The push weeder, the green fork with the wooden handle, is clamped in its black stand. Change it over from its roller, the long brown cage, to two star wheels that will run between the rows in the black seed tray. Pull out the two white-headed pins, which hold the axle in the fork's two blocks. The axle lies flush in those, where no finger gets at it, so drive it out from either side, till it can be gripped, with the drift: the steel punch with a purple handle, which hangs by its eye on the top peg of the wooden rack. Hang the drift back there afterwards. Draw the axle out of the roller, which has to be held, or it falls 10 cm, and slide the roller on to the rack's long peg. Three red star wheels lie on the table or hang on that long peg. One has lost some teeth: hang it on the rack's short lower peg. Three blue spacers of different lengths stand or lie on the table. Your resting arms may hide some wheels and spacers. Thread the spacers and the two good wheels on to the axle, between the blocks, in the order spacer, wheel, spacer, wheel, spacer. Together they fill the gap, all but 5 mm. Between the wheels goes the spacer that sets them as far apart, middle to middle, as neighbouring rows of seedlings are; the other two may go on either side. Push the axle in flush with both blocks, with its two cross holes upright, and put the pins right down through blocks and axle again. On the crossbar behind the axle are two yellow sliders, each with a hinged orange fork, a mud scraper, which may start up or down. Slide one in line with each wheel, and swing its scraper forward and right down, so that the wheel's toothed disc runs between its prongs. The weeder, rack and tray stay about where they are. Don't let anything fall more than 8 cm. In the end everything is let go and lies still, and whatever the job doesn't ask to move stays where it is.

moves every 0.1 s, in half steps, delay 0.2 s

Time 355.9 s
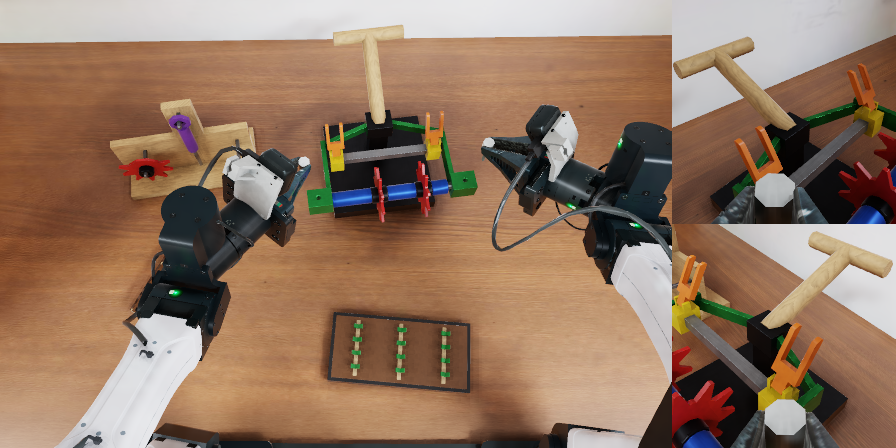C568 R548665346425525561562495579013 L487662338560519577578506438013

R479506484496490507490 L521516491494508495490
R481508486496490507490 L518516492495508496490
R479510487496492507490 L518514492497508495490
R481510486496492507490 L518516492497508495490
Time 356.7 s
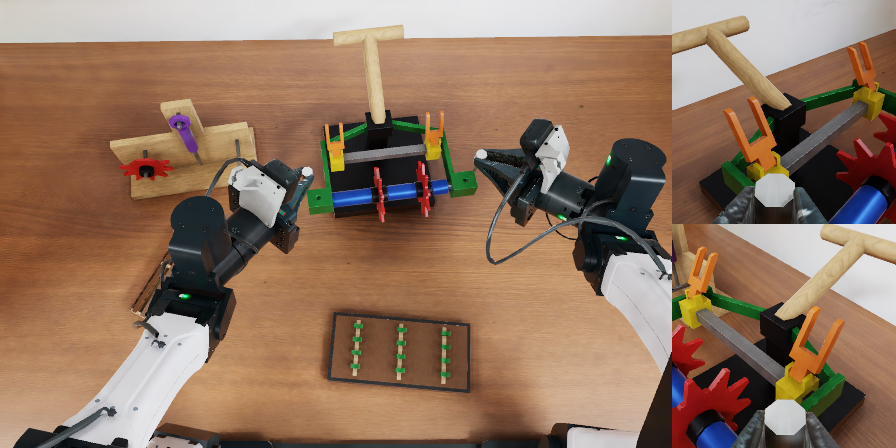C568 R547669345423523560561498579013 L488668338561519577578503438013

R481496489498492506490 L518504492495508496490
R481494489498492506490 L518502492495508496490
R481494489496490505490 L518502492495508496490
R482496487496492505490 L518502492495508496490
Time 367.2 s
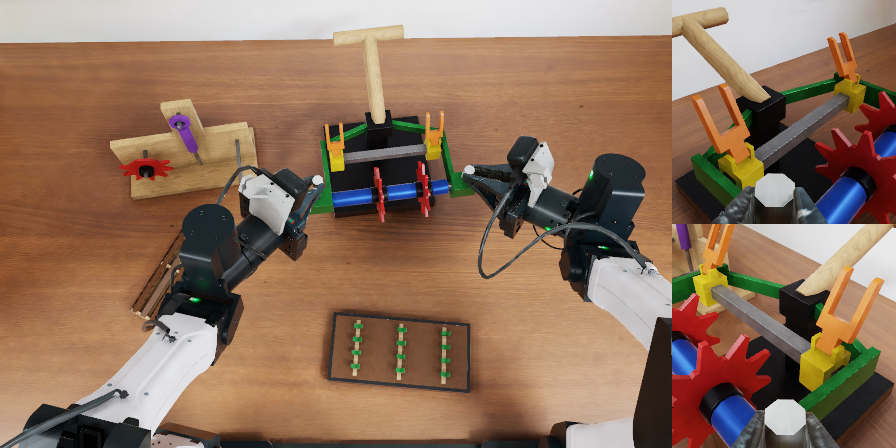C568 R544678343421522557558501581013 L491672337564518575576501435013

R500506500 L497520497
R500504500 L498524496
L497524495
L497524492493500502490
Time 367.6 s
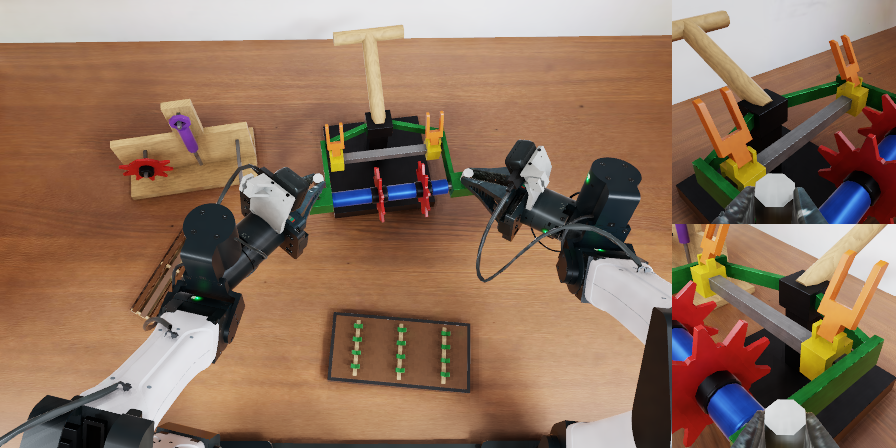C568 R544680343421522557558501581013 L491672337564517575576502435013

L497522492493500502490
L497520492493500502490
L497520492
L497518492
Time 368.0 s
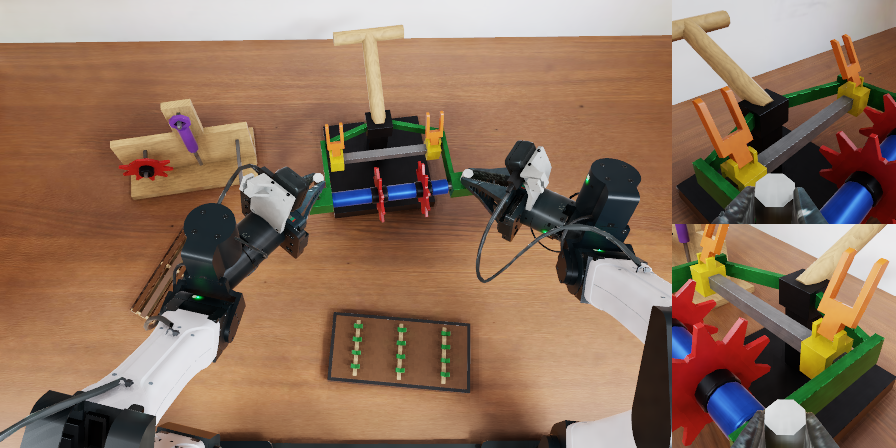C568 R544680343421522557558500581013 L491672338564517575576502435013

L497516492
L497516492
L497516492
L497516492
L497516492
L497516492
L498516493
L497514495
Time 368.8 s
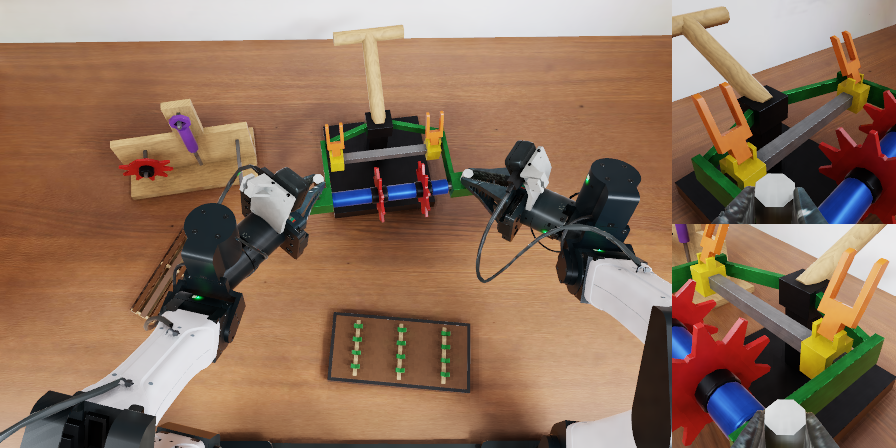C568 R544680343421522557558500581013 L491672337564517575576502435013

L498514496
L498514496
L498514496
L498514496
L498514496
L498514496
L498514496
L498514496
L498514496
L498512499
L498512499
L500512500
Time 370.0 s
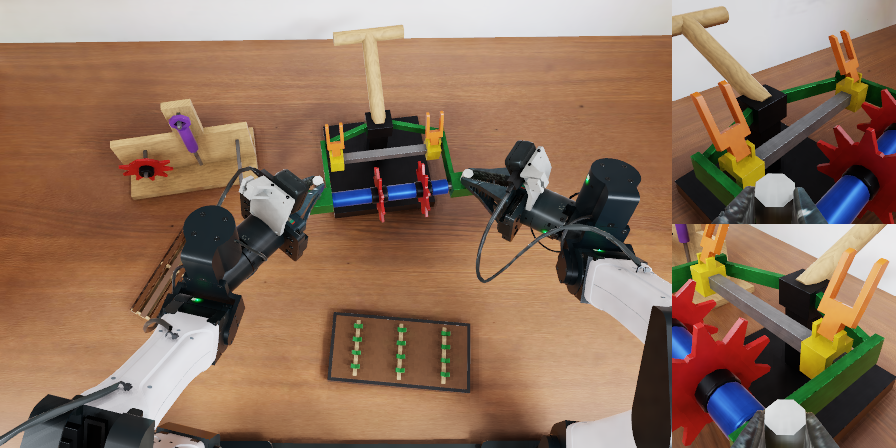C568 R544680343421522557558500581013 L491673337564517575576502435013

L500510500
L503498503
L503496503
L503496503
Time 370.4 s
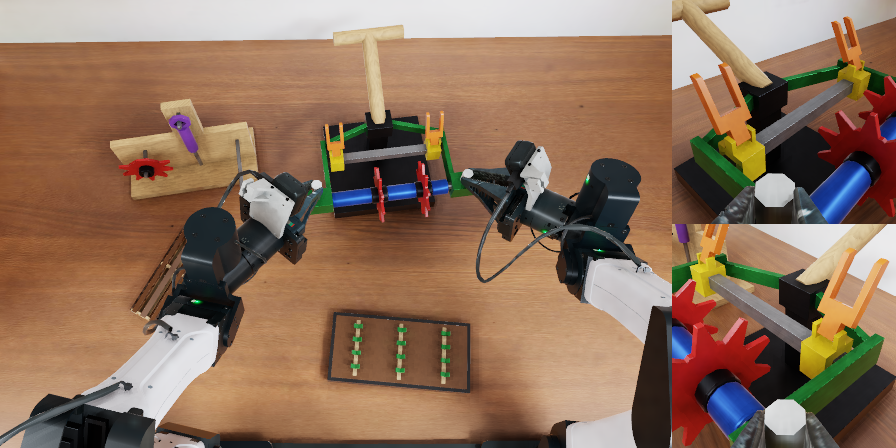C568 R544680343421522557558500581013 L491675336563520575576501435013

L503496503
L503496503
L503496503
L503496503
L503494503
L502492501
L502490501
L503490500
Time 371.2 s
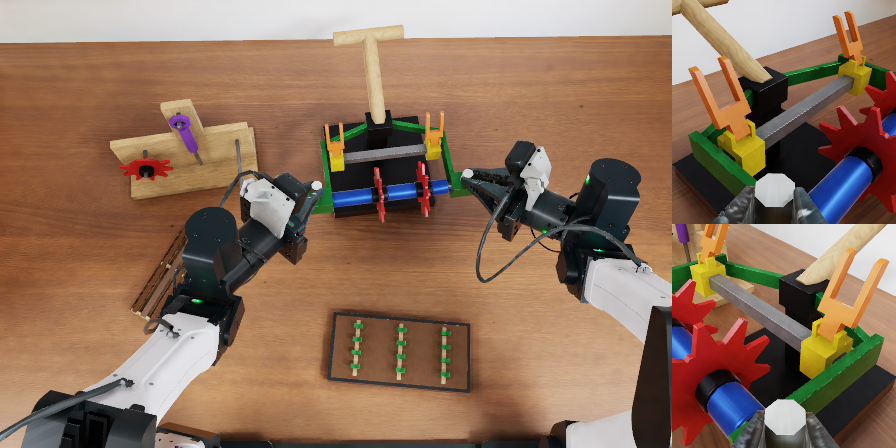C568 R544680343421522557558500581013 L491676336563521575576500435013

L503488500
R502500501500500500518 L502488501
R502500501500500500518 L503488500
R500500500500500500514 L503488500
L502488501
L503488500
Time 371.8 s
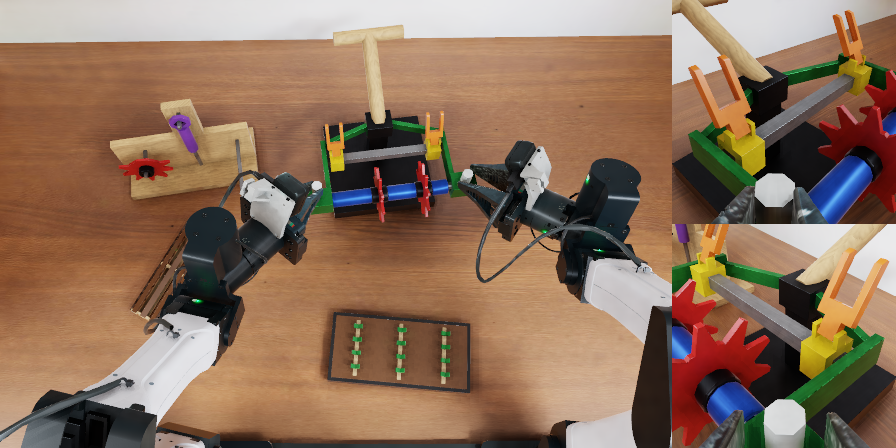C568 R544680343421522557558500581030 L491676336563521574576500435013

L503488500
R506492500 L502492501
R511488496 L502498501
R520472489 L503504500
R526452483 L502506501
R527438484507502498516 L503508503
R523432488505502497516 L504508501
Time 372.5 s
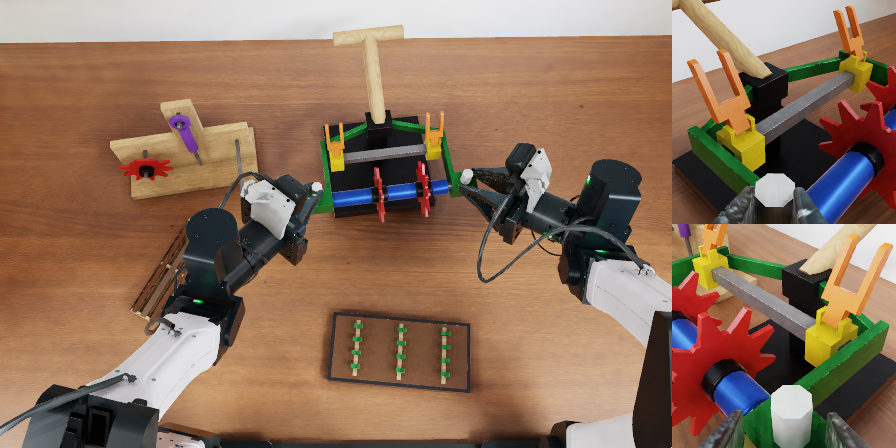C568 R545681342421524556559504581030 L491677336563521574576500435013

R511436499498510493508 L503506500
R505436512495516488500 L503502500506500500490
R495440524490526484500 L504502501
R484446531486530480500 L503502503
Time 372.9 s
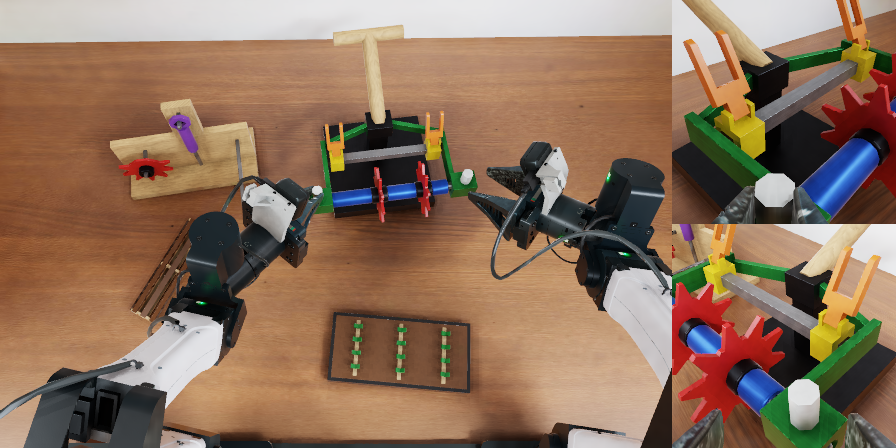C568 R548675338424529557562508578046 L491680337563521575576500435013

R484452534482536479500
R491452537479542479500
R499452541479544479500
R500452543480544480500
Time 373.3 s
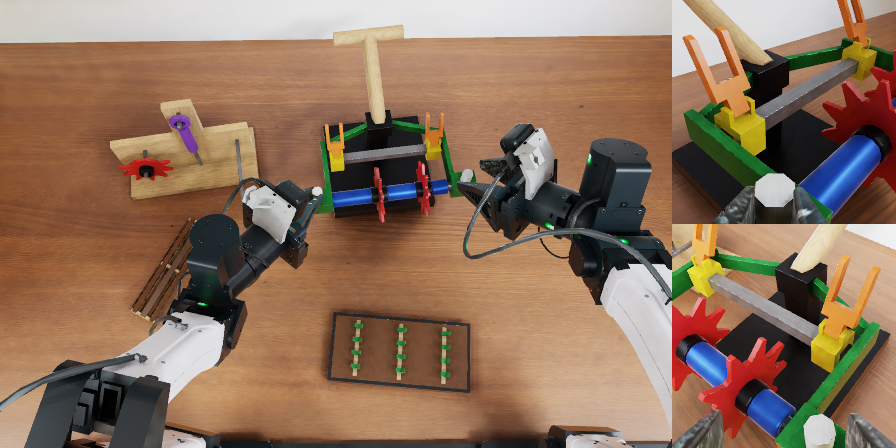C568 R543671339434545560570510570046 L491680337563520575576500435013

R499458550480546483500
R495470554476546482500
R494482559473548482500
R494482561473548482500
